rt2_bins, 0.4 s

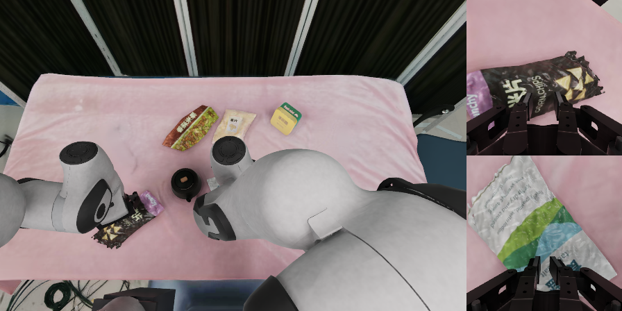R 394 -27 26, 5 -3 -100, -96 26 -6, 14. L 284 298 40, -21 6 -98, -53 83 17, 28. Camera 155 -34 851, 39 1 -92, 5 -100 1

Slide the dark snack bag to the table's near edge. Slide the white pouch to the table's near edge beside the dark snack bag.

0 119 132 135 131 124 110 212 116 117 129 125 134 115 170
